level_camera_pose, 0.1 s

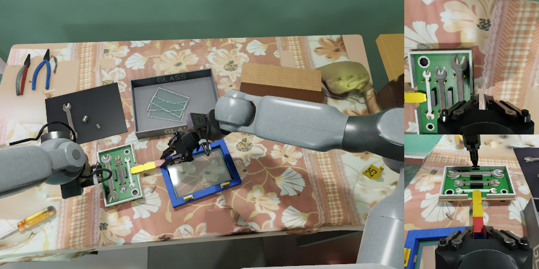R -118 877 300, -64 74 -18, -28 -1 96, 20. L -313 883 243, -3 99 10, -96 -1 -27, 11. Camera 916, 0 91 41, 100 0 0
R471719325436574482472499596020 L422721311497599510404499473011

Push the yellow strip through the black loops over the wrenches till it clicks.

R469719324436574482472499596000 L422721311497599510404500473010
